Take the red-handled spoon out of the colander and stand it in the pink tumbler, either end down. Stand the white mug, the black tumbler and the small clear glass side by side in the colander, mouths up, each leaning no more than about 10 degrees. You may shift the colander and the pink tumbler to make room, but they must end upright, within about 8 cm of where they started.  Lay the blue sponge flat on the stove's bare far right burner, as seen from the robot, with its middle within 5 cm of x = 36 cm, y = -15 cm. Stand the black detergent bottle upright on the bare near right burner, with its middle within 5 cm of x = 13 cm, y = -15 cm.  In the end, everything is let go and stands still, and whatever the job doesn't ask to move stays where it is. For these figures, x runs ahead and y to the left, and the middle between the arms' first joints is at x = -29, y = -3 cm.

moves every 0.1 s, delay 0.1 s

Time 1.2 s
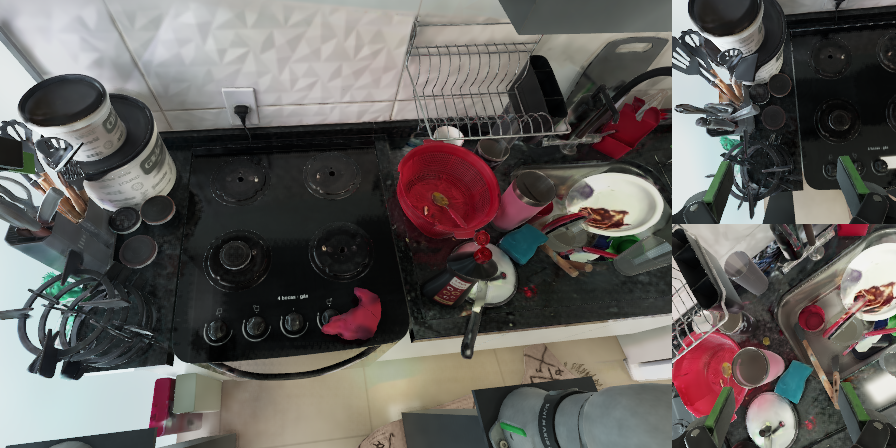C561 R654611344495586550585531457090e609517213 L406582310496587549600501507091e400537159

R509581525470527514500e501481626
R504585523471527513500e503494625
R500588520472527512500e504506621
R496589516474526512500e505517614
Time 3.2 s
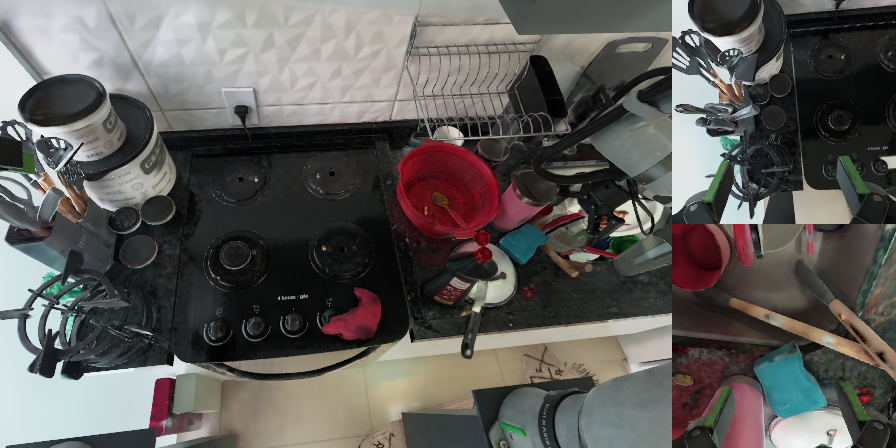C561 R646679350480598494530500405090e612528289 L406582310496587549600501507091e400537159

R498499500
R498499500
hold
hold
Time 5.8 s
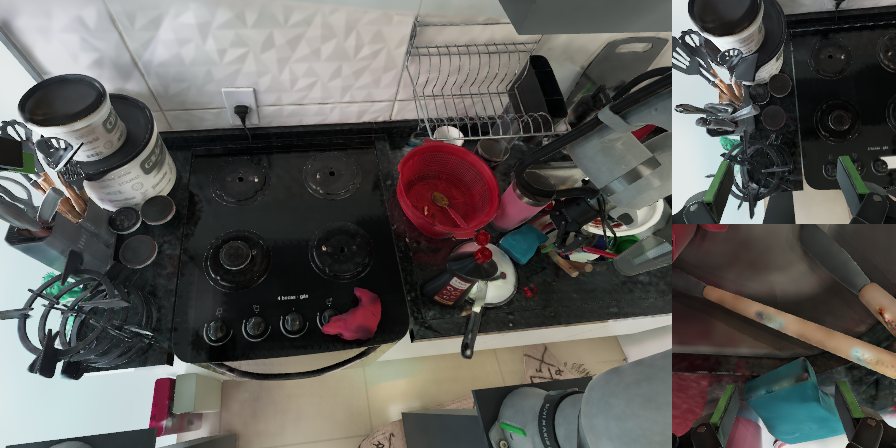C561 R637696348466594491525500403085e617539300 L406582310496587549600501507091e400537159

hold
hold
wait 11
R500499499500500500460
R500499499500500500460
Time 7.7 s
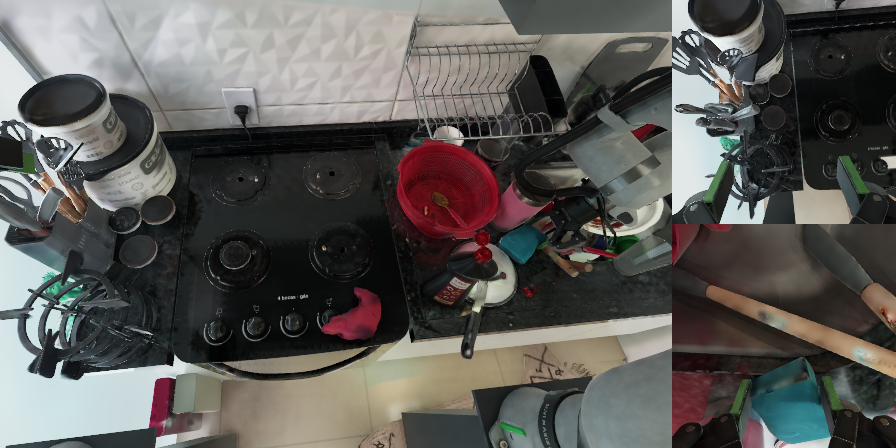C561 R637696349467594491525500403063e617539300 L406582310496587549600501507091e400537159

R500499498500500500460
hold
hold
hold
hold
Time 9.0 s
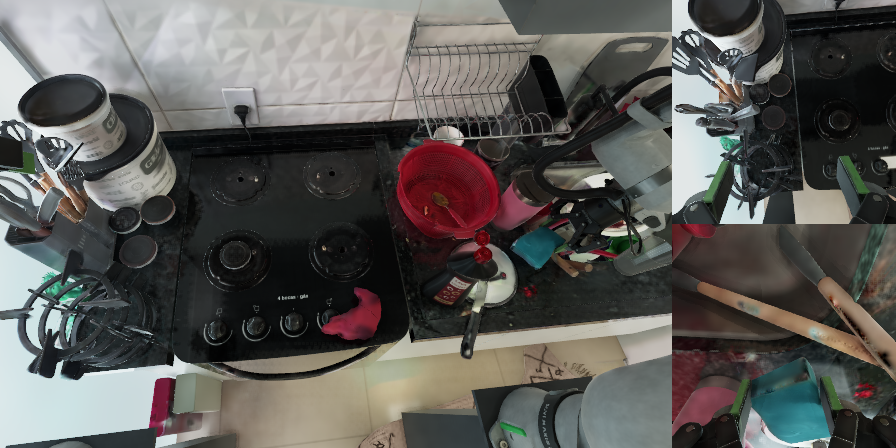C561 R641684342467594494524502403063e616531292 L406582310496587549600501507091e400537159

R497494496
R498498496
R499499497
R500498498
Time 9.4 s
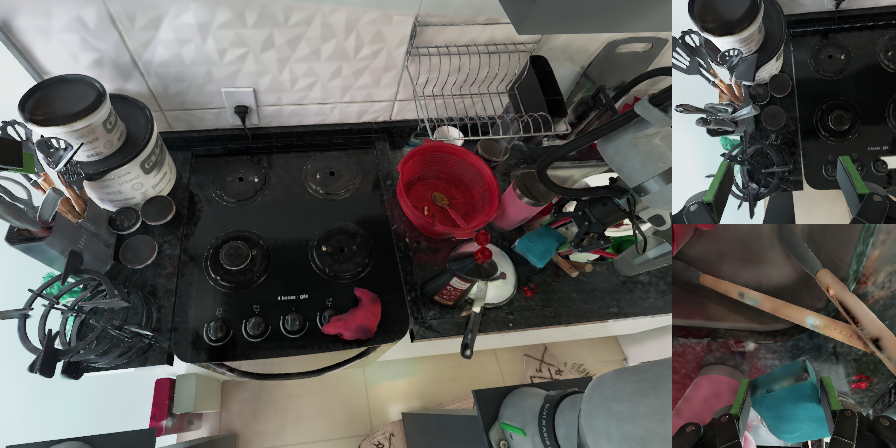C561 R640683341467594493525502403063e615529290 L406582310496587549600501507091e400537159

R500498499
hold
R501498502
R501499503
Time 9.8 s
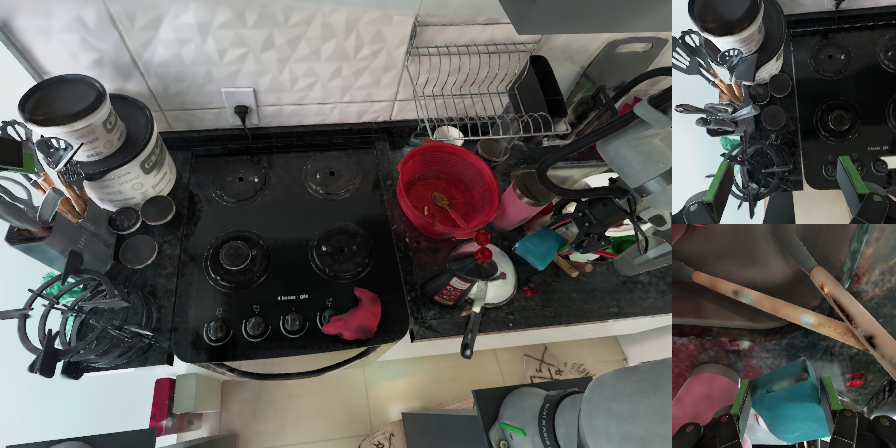C561 R640683340467594491525500403063e615529289 L406582310496587549600501507091e400537159

R501500503
R501500502
hold
hold
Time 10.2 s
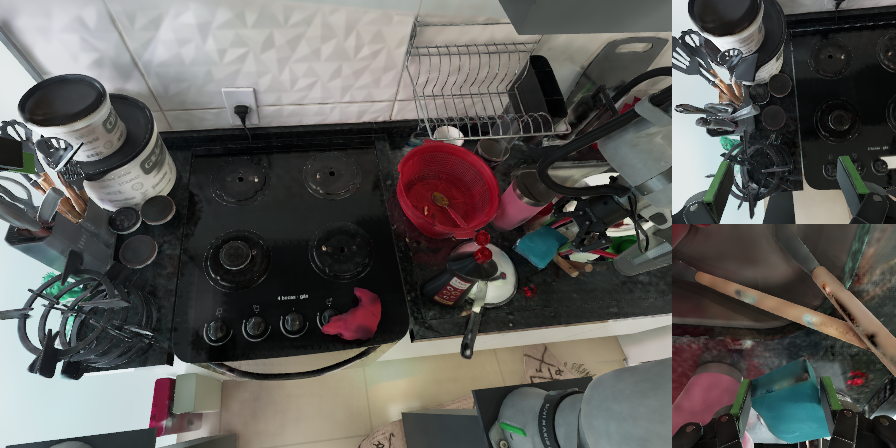C561 R640683341467594491525500403063e615529289 L406582310496587549600501507091e400537159

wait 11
R499496499
R498491497500501502490
R496483496500502503490
R495476496500503504490
R494470496500503504490
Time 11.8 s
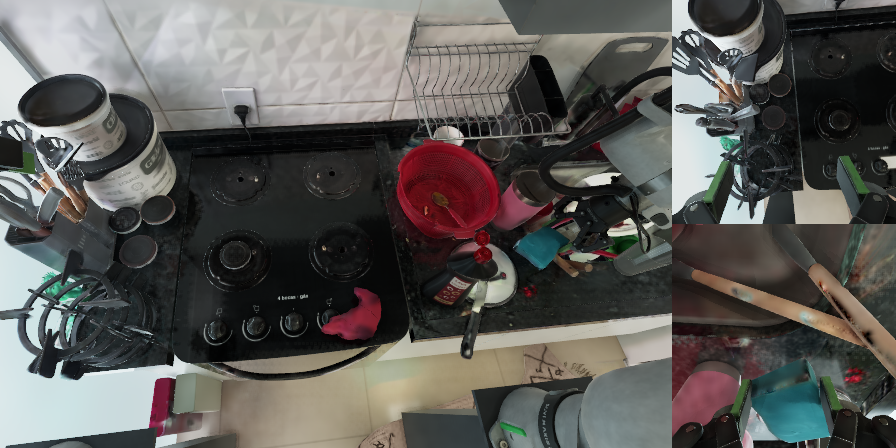C561 R639681340464593490524499403063e615528288 L406582310496587549600501507091e400537159

R493467495501503504490
R492465493501503504490
R490465491501504505490
R485458486501506506490
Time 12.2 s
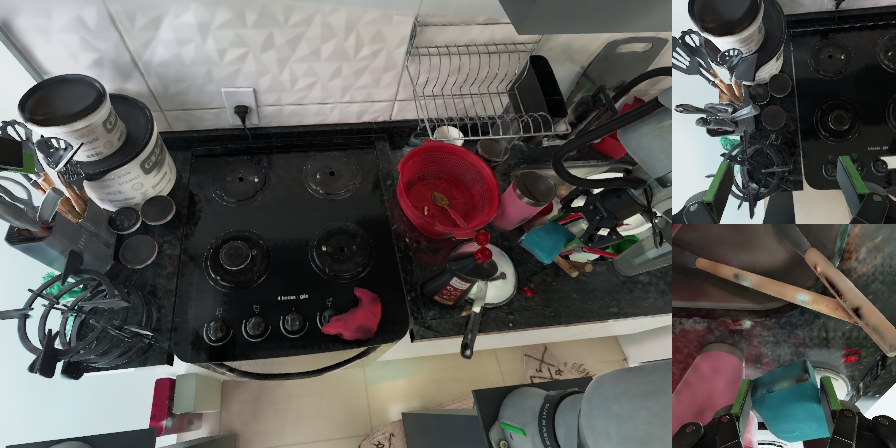C561 R639673340460591491522500402063e615524283 L406582310496587549600501507091e400537159

R481451483502507506490
R469443481503511506490
R457436480505514505490
R436444487507518502490
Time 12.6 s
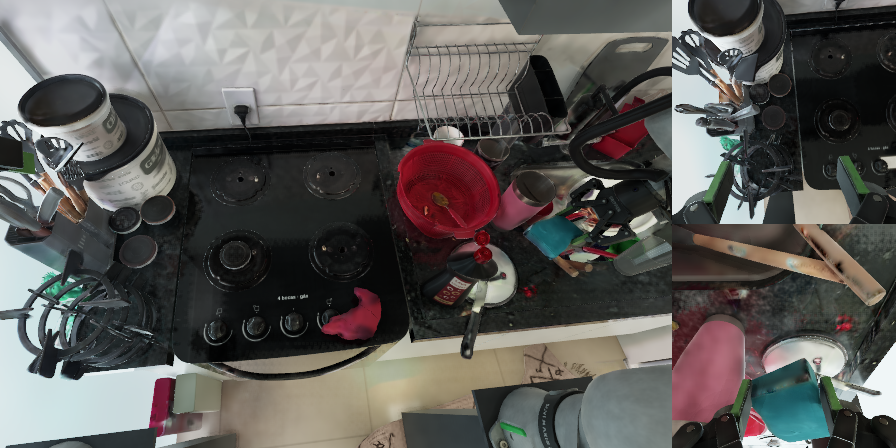C561 R634663337455589494514500401063e613519274 L406582310496587549600501507091e400537159

R419453494508521499490
R407473507508523496490
R404490515507524494490
R408504521504525494490
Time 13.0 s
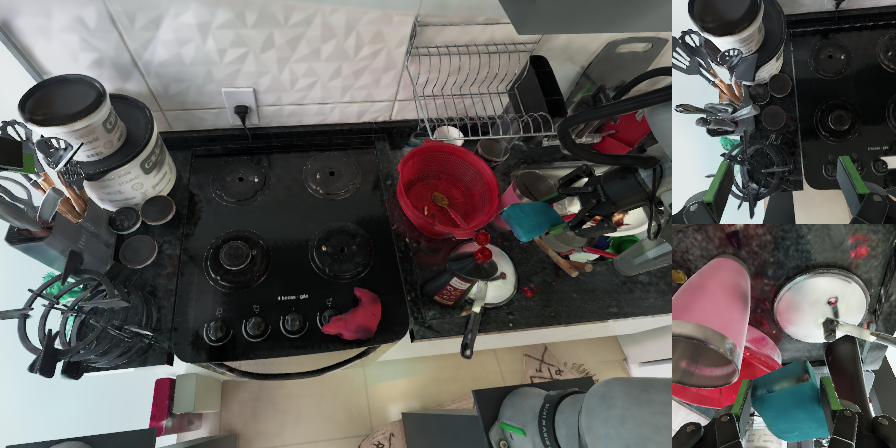C561 R613651338454589506495505400062e607513256 L406582310496587549600501507091e400537159

R415512525502525494490
R421517529501525494490
R424520533500526493490
R426523534500527492490
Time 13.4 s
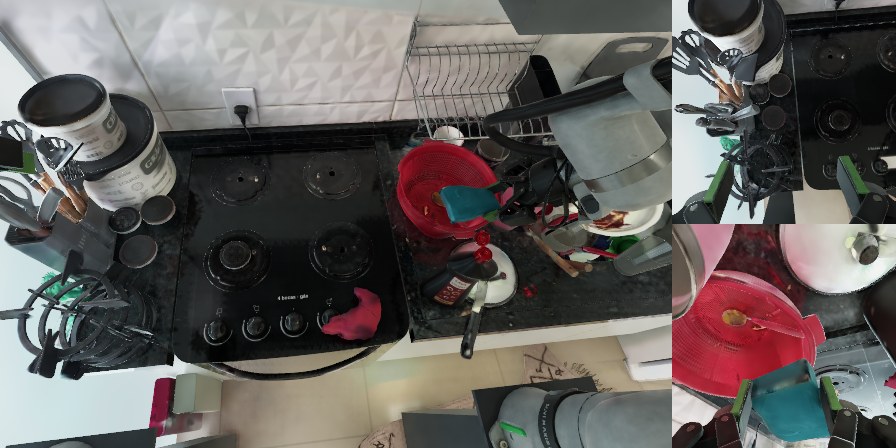C561 R581653347462591519470507405062e598512256 L406582310496587549600501507091e400537159

R427525537501527492490
R434524535503525493490
R442523531504523495490
R450522528504522497490
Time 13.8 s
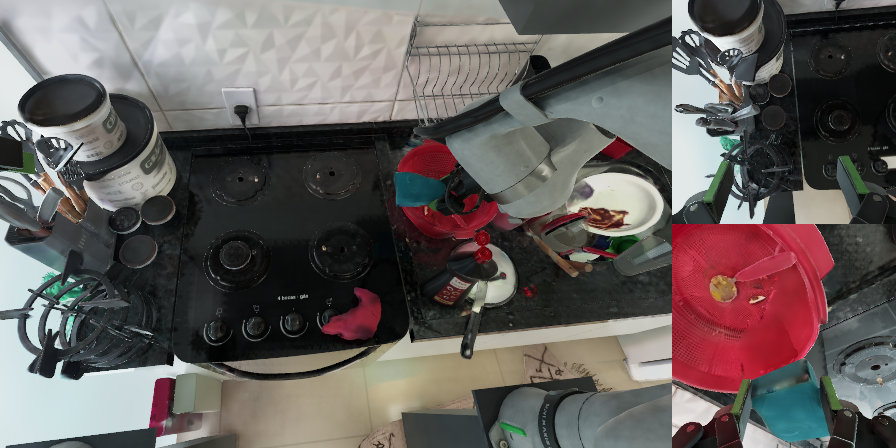C561 R558658355473593527450510414062e589516266 L406582310496587549600501507091e400537159

R455520527505521498490
R455519528504521500490
R452518529504522501490
R451518536502522503490
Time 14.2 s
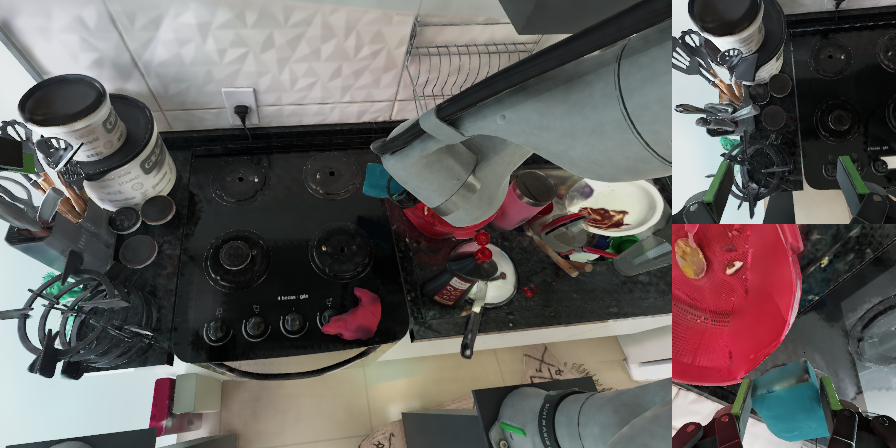C561 R542663361478592533434511426062e578522275 L406582310496587549600501507091e400537159

R451518542500521503490
R451525553496521504490
R450532560492520504490
R461543554492516503490
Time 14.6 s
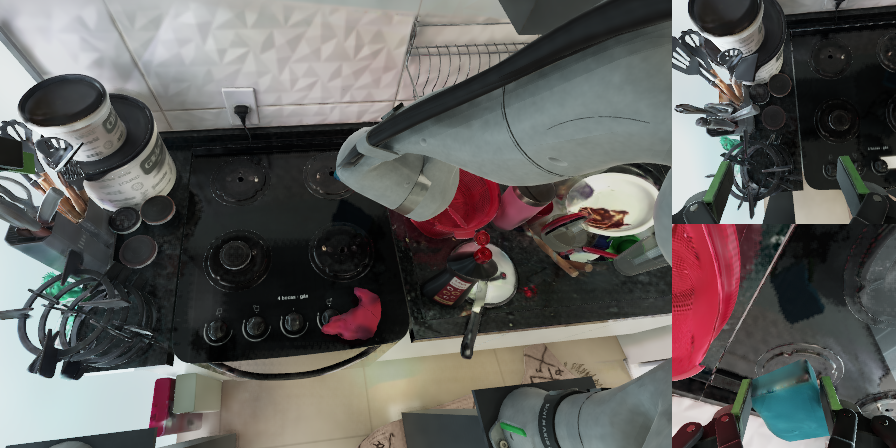C561 R525668372480593532420503440062e564531279 L406582310496587549600501507091e400537159

R473552546494512500490
R486551531497507499490
R494545520499504499490
R497533512
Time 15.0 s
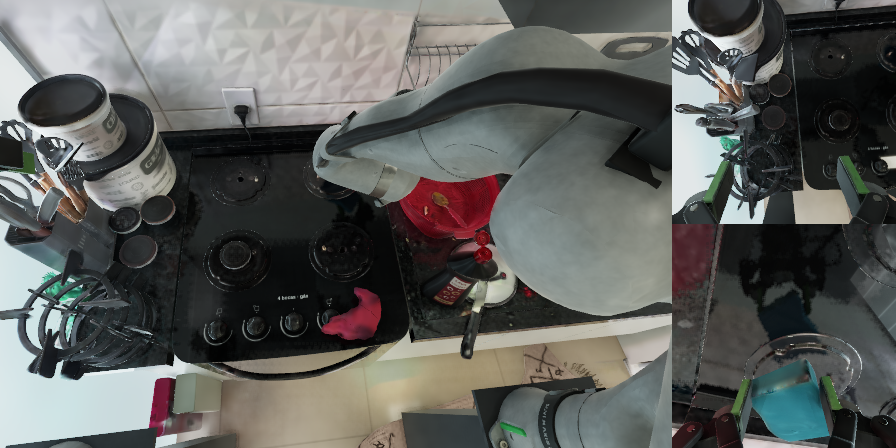C561 R519680381482594529415500447062e553542284 L406582310496587549600501507091e400537159

R498523508
R498514507501502502490
R498510506502502502490
R498507504
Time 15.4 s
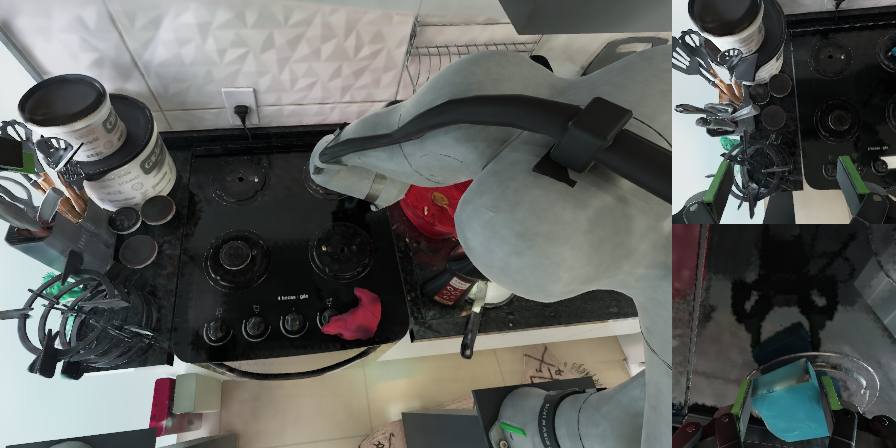C561 R519687382484595527415500447062e550548288 L406582310496587549600501507091e400537159

R499505503
R500503503
R500502503
R501502503
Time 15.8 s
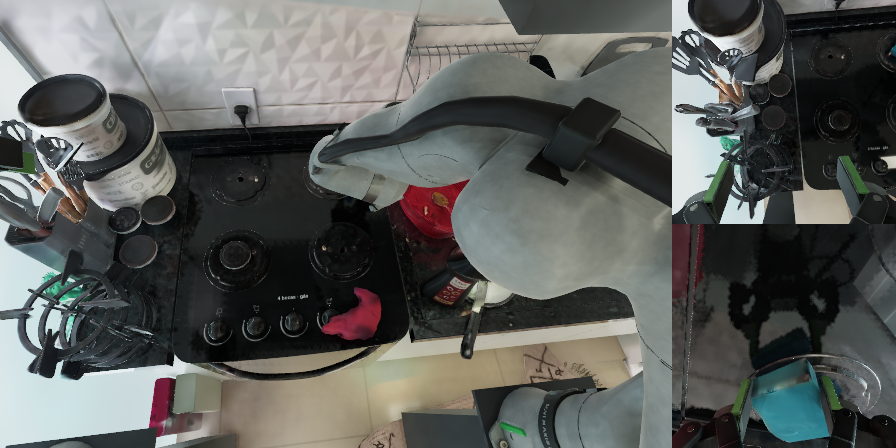C561 R518688382483595527415500448062e550549289 L406582310496587549600501507091e400537159

R501502503
R501502502
R501501502
hold
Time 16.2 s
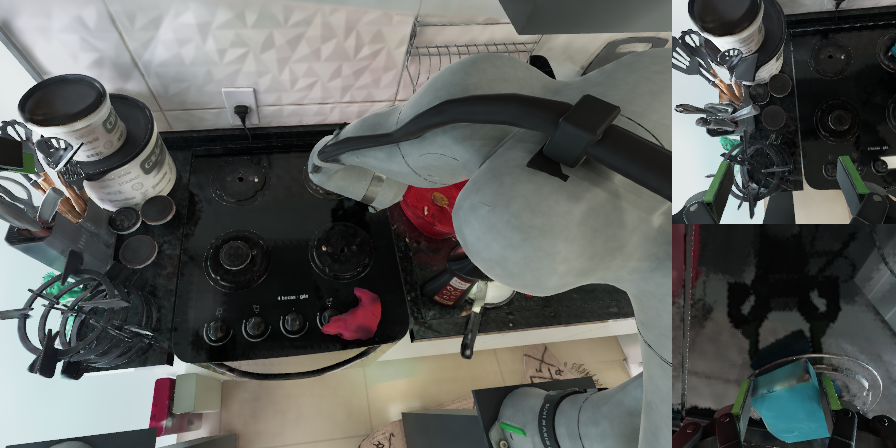C561 R518688383482594529414500449062e550549289 L406582310496587549600501507091e400537159

hold
hold
hold
hold
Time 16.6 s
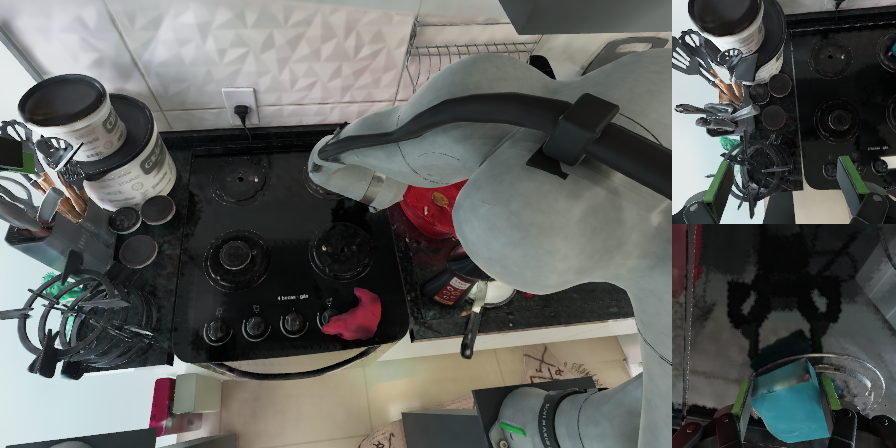C561 R518688383482594530414500449062e551550289 L406582310496587549600501507091e400537159

R500500500499500500520
R500500500499500500520
R500500500499500500520
R500500499499500500512
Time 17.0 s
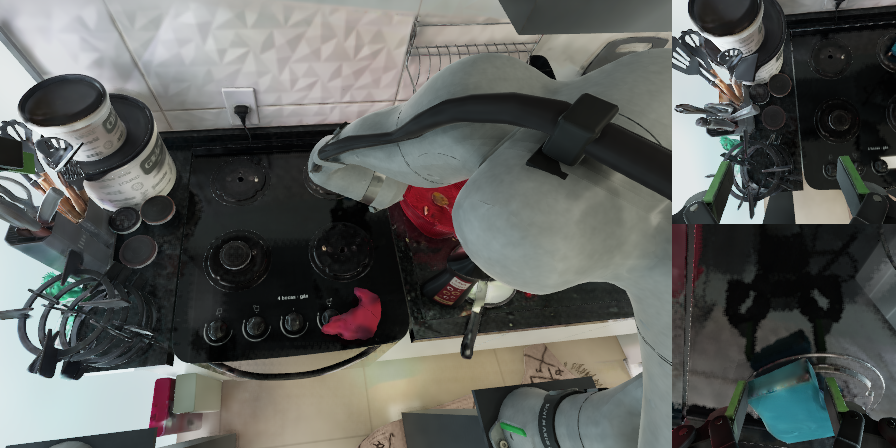C561 R518688383482594530414500449079e551550289 L406582310496587549600501507091e400537159

hold
hold
hold
hold
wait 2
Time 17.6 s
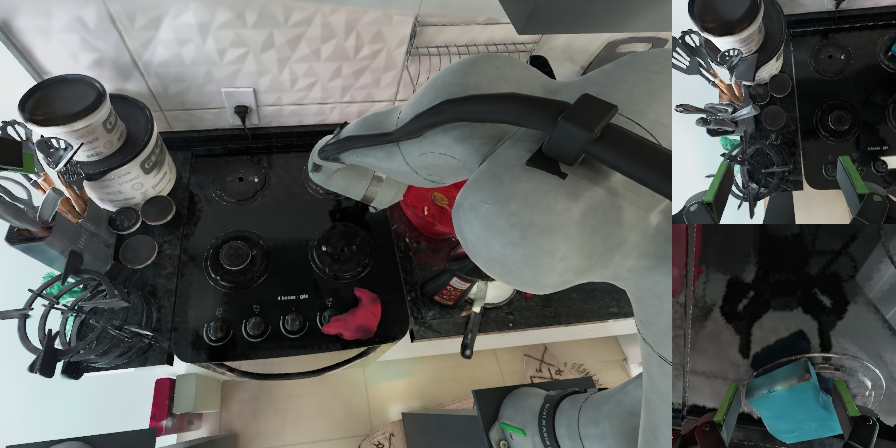C561 R518688383482594529414500449081e551550289 L406582310496587549600501507091e400537159

hold
hold
R501492497
R502485495
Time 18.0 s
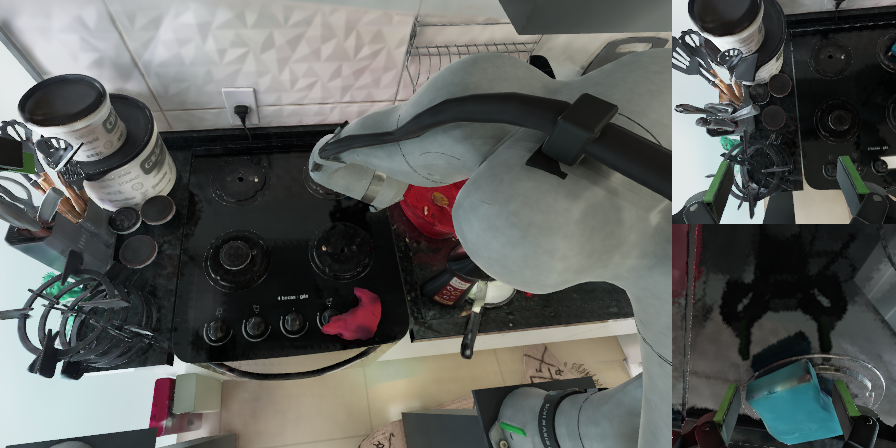C561 R518688383482594529414500448081e550549289 L406582310496587549600501507091e400537159

R505470490500499499460
R508457483500499499460
R518440471501491494460
R527429460501484490460
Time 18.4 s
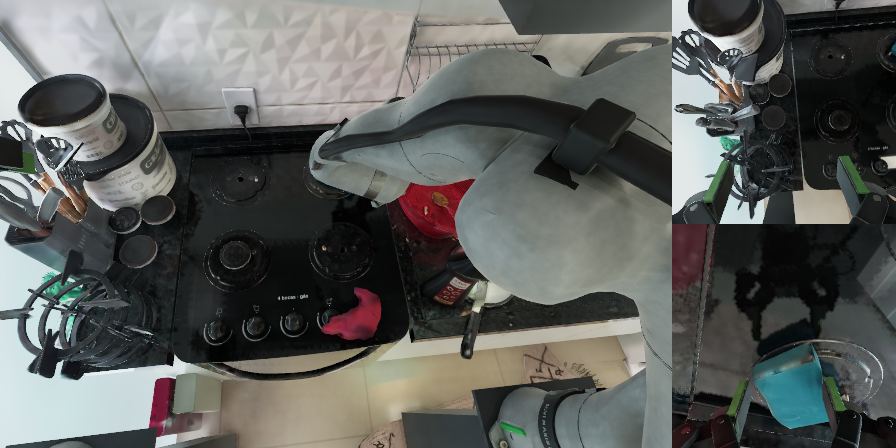C561 R520681384484594531416504446056e551544284 L406582310496587549600501507091e400537159

R534435453501474484469
R538447450501468481479
R538464450500463480490
R537476453499460479500
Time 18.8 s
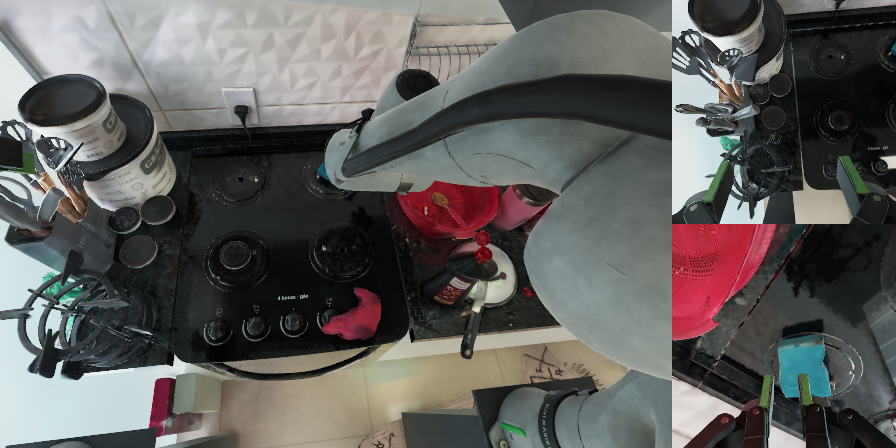C561 R529664376495595531438521425025e555532272 L406582310496587549600501507091e400537159

R535482457499457479500
R533484460499456480500
R531484461498455482500
R530484462497454483500
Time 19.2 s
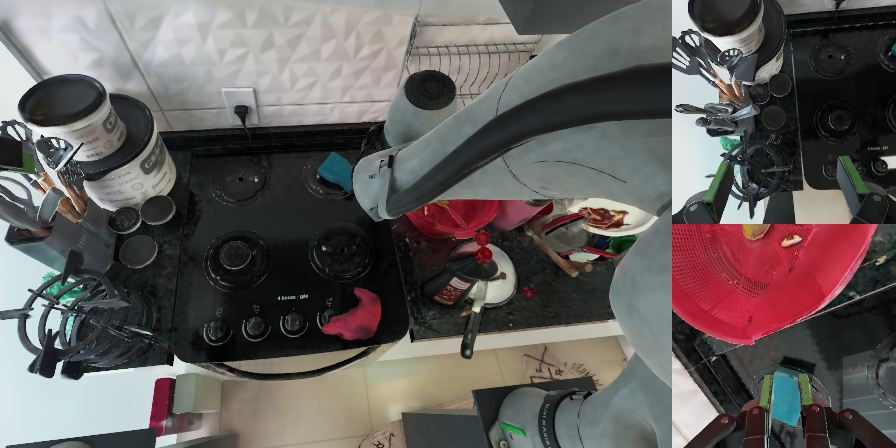C561 R539660369504595531474531408026e560526265 L406582310496587549600501507091e400537159

R531484463496453485500
R532485463495453486500
R535487466494452488500
R537489469493452489500
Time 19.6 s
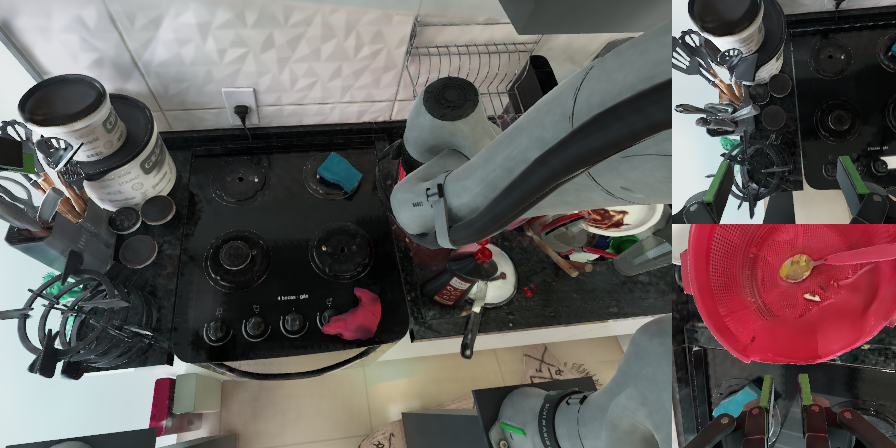C561 R553655362513594532529527408026e570519260 L406582310496587549600501507091e400537159

R541491474492452491500
R543492478491452492500
R548492482491451495500
R551490484492451497500
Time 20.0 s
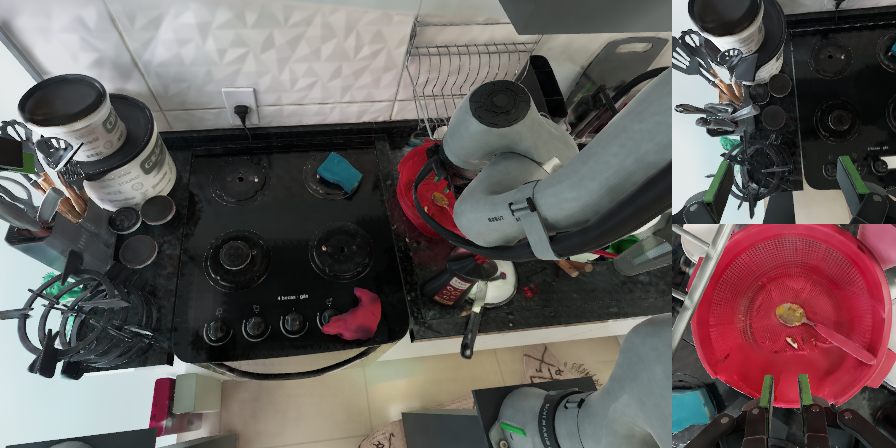C561 R569653359515593532566515426026e585515260 L406582310496587549600501507091e400537159

R555486488495452501500
R557481491498453504500
R556479494503456506500
R553478496507459508500
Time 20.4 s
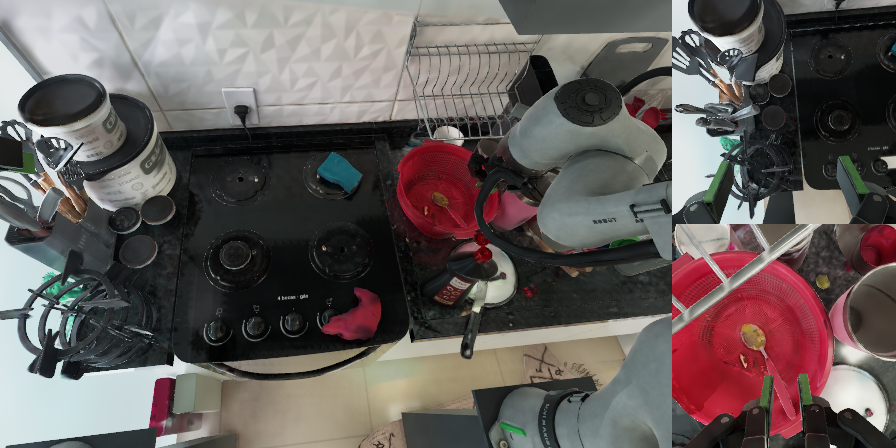C561 R596650358509594532594503465026e615515257 L406582310496587549600501507091e400537159

R550482499511462508500
R546485502514463507500
R541489505515465506500
R537492507515467505500
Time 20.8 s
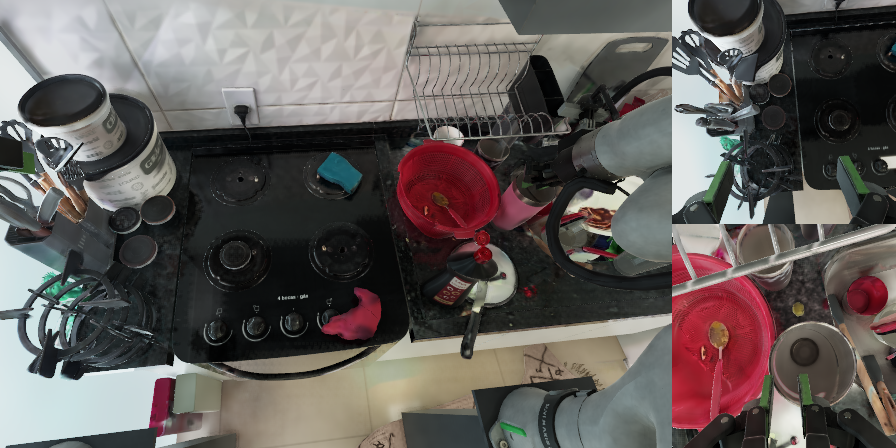C561 R618649357496592539600505498026e639522246 L406582310496587549600501507091e400537159

R532493510514469503500
R530493513513471502500
R522493513510476502500
R515492513508480502500
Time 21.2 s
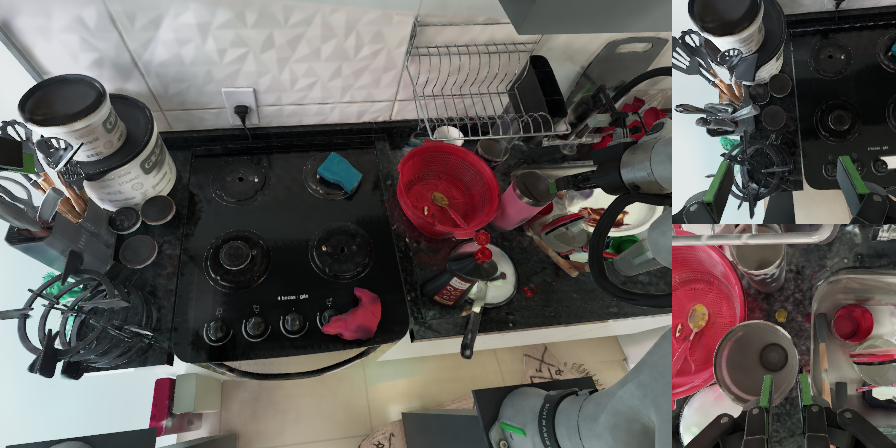C561 R631650357487589543597503524026e654532236 L406582310496587549600501507091e400537159

R503491512506486503500
R496490511506491503500
R493490510505494503500
R493490508504495503500
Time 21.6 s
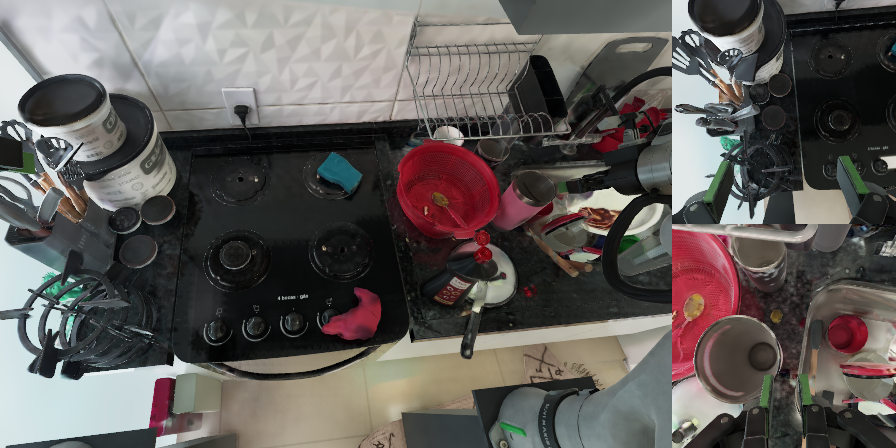C561 R633650358482588543595503532026e661539232 L406582310496587549600501507091e400537159

R494491508504496502500
R495490508504497502500
R495491507504498502500
R496492506503498502500
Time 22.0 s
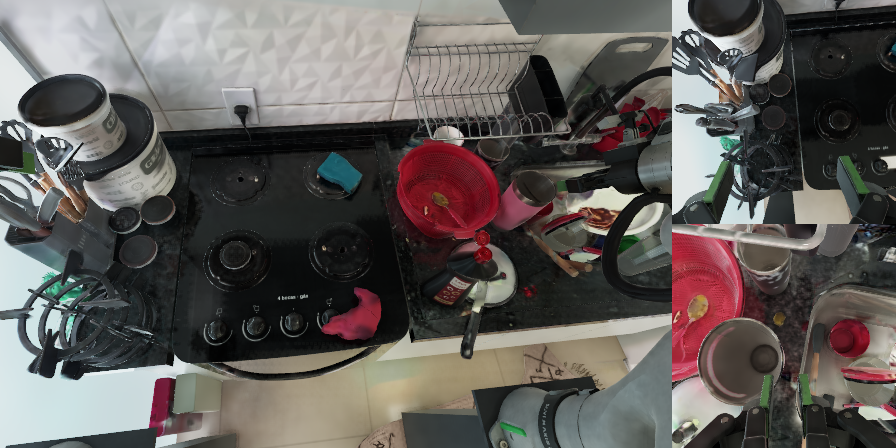C561 R633649359481588544594503535026e662541231 L406582310496587549600501507091e400537159

R497494504
R499496502
hold
hold
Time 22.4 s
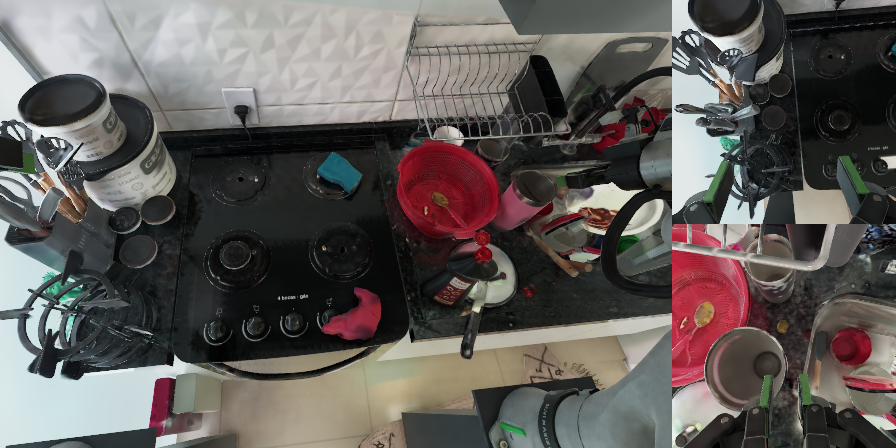C561 R632648360478586546593504536026e664542230 L406582310496587549600501507091e400537159

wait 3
R499501498
hold
R499501498
R499501498
hold
hold
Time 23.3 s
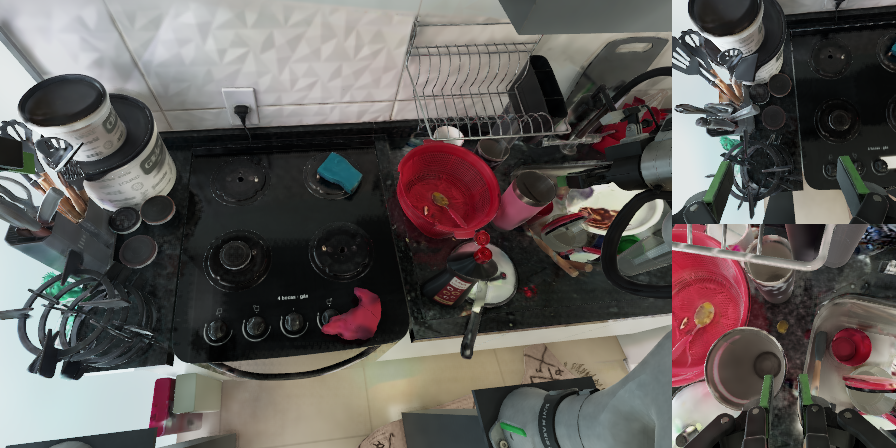C561 R632648360478586546593504536026e664542230 L406582310496587549600501507091e400537159

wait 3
R498508504
R495516507
R492526512
R491532517
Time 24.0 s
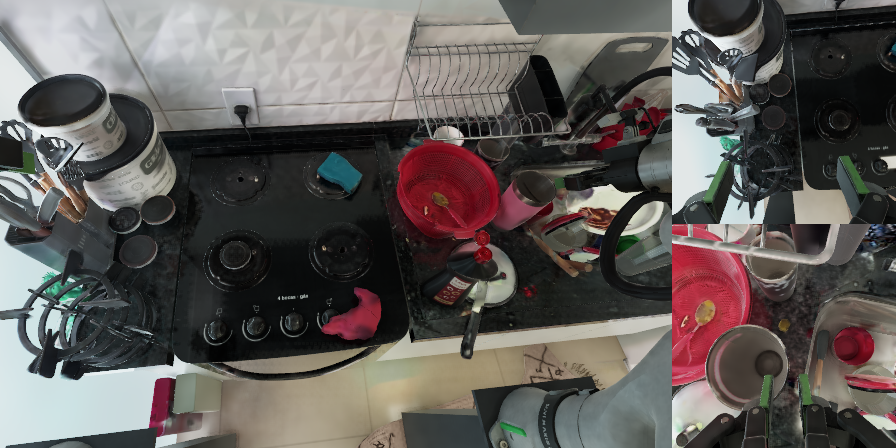C561 R631650360478586545593505537026e664542232 L406582310496587549600501507091e400537159

R494528519
R498522519
R501513516
R504507512
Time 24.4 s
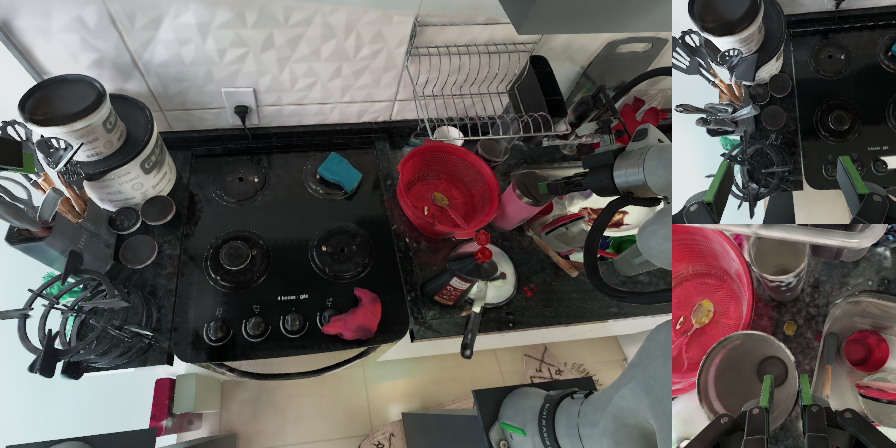C561 R627658363477587544593505537026e665542242 L406582310496587549600501507091e400537159

R504504509
R504502507
R503502506501502499474
R503502506501502499474
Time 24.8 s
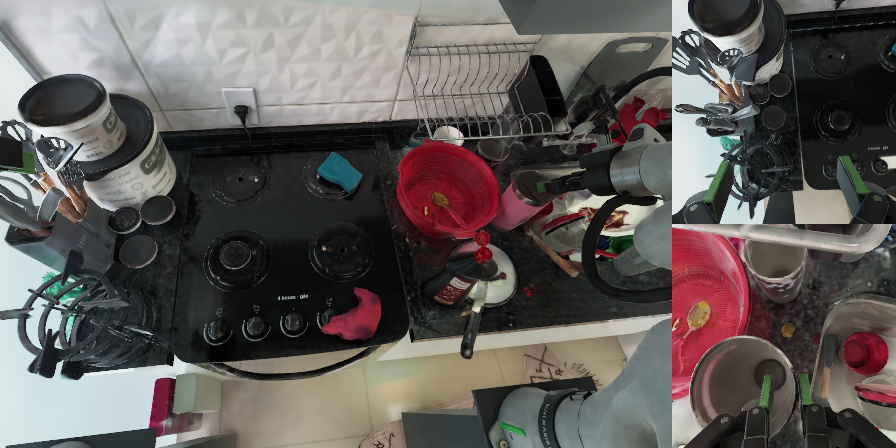C561 R628658363478587545593505537022e664542244 L406582310496587549600501507091e400537159

R502502506501501499478
R501501504501501499488
R500501502500500500492
R501501500500500500492
